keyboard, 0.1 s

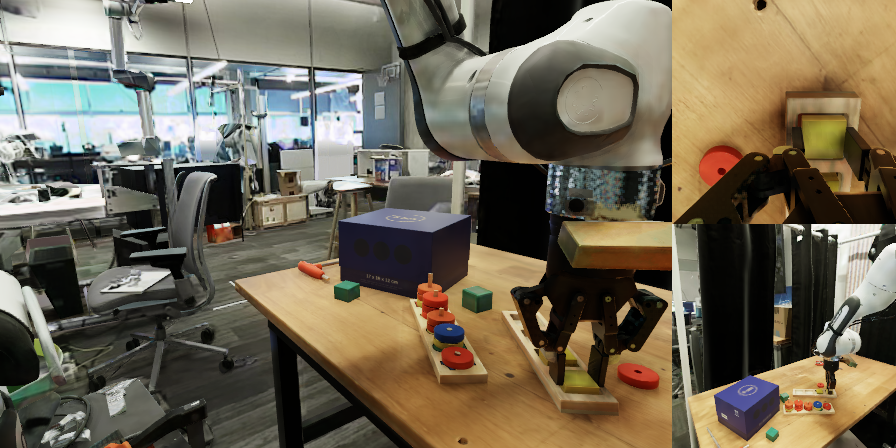R 243 243 377, 0 100 0, -99 0 13, 31. Camera 269, -1 20 98, 100 3 0

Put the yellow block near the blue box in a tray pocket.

> x25
